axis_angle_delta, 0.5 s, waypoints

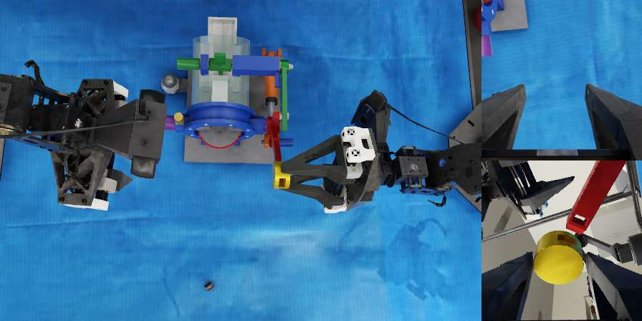R -55 -79 195, -3 100 4, -34 2 -94, 36. L -39 132 192, -5 -33 -94, -99 10 2, 39. Camera -168 -2 809, 21 -2 -98, 1 -100 2

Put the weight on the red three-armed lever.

right position: 0.5 0.1 -0.5; rotation: -0.15 0.69 -0.71 0.5; gripper: 0.0
left position: 0.0 0.0 0.0; gripper: 3.9
